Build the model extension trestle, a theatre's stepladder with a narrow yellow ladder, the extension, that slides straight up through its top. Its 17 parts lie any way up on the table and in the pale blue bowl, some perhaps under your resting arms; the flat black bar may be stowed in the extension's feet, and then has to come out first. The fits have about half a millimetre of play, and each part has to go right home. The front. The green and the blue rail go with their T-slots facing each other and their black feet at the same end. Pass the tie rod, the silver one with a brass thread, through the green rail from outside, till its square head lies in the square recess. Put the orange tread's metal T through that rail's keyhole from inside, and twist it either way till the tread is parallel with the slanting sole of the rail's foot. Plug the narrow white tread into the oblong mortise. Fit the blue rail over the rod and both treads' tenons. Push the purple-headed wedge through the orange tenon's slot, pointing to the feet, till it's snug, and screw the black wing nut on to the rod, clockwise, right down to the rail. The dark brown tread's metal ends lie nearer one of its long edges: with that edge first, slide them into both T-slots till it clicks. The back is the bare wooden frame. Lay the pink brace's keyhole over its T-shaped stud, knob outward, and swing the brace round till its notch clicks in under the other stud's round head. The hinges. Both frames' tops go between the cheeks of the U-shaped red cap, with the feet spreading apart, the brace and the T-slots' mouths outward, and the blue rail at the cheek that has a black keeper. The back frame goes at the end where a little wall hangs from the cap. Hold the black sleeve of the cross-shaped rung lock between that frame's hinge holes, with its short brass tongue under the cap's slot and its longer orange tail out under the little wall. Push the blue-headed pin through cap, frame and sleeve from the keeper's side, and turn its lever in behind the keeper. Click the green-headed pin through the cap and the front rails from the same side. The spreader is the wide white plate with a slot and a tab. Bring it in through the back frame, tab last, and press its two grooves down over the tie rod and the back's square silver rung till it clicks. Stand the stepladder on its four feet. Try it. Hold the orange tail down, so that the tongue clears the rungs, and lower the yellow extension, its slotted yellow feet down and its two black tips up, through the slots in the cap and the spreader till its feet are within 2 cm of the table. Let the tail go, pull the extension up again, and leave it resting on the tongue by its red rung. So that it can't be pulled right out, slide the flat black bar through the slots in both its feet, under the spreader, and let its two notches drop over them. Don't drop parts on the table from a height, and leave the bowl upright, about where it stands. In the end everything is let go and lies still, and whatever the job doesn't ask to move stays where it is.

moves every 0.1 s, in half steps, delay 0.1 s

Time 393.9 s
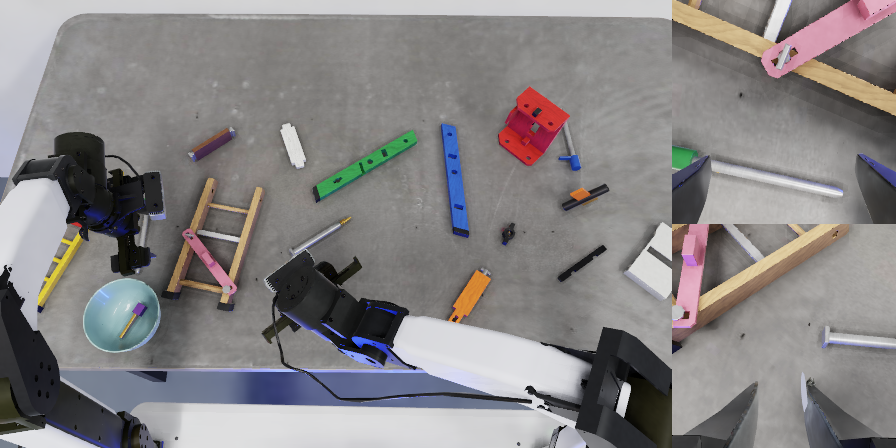C566 R482686308457573553577500563022 L426690328514598513505512401072

R495486504504498505500 L560488454490556517500
R492486502 L556488455490556517500
R493484504504498505500 L554496456490556515500
R493484504504498505500 L553502458490556515500
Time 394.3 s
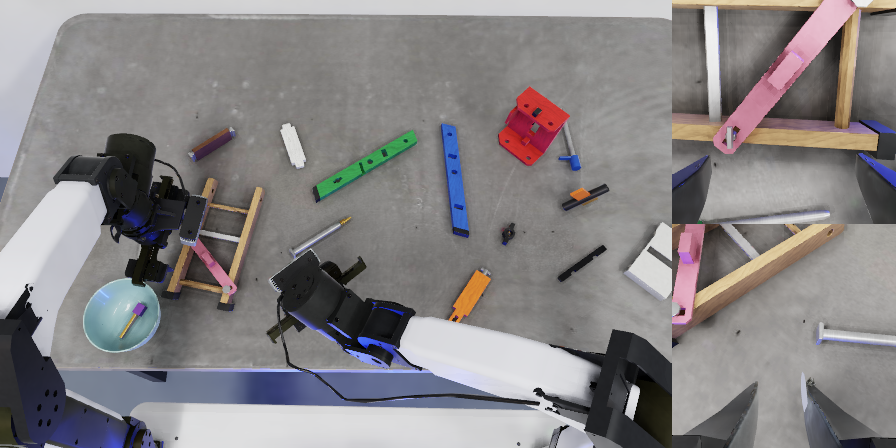C566 R482686308457574552577500563022 L436688322508600505473507404072

R493484504504498505500 L546528464494552514500
R491484505504498505500 L543554467494548514500
R491484505504498505500 L524562481495530512500
R493486504 L510560493498516507500
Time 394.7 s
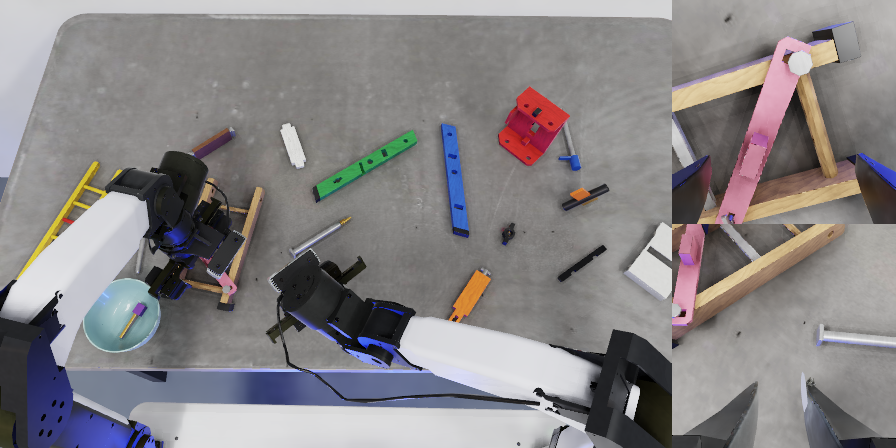C566 R482686308457573553577500564022 L445697317502600501446502416072

R492486502 L499536496499506504500
R495486504 L499516496
R494490502 L496504495
R496492501 L496504493
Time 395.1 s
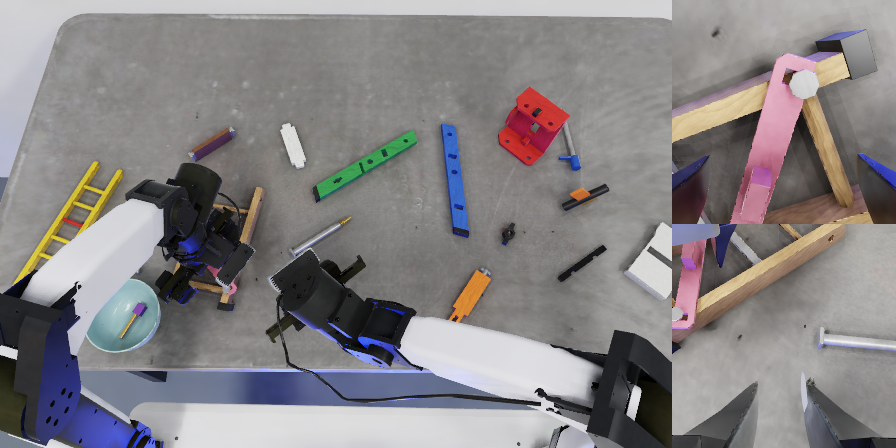C566 R481685308456573553577500564022 L445699318501600502445502417072

R496492501 L496504493
R496492501 L496504493
R496492501 L496504493
R496494501 L496504493
R496494501 L498504492
R496494501 L498504492
R496494501 L498502494
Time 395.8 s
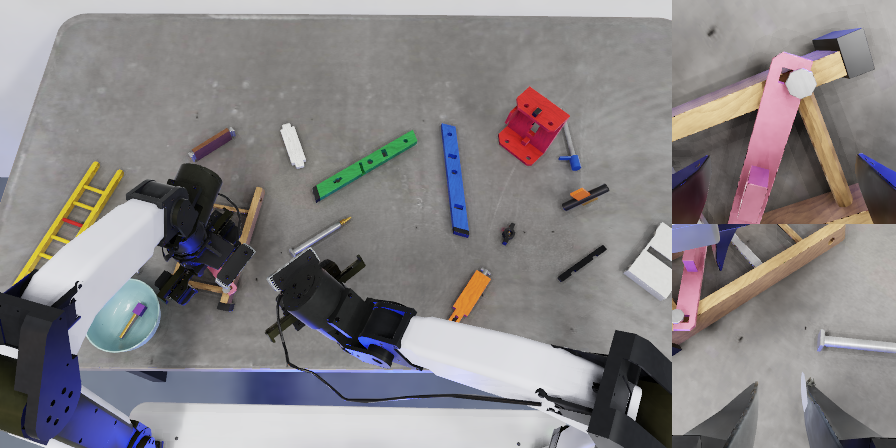C566 R481685308456572553577500564022 L444700317500600501444501417072

R496494501 L499502496
R498494501
R498494501
R498496501
hold
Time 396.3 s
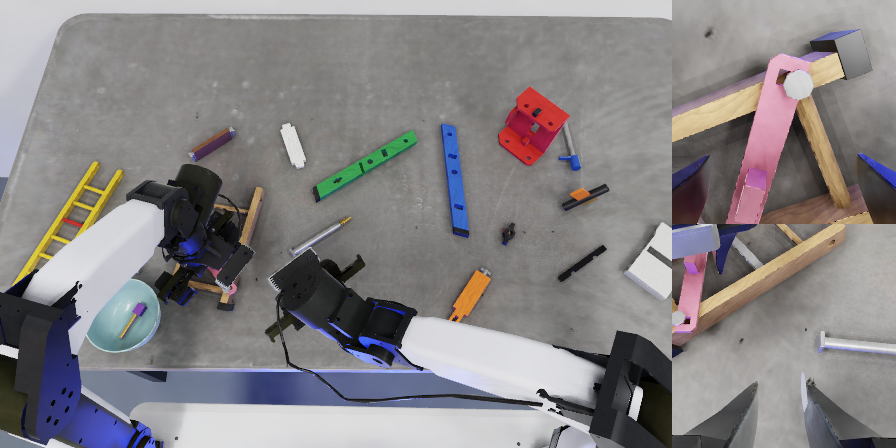C566 R481684308455572553577500564022 L444700317500600500444500417072

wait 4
L501508498498498499500
L501516498
L503518497
L504516501499498498500
L504510501
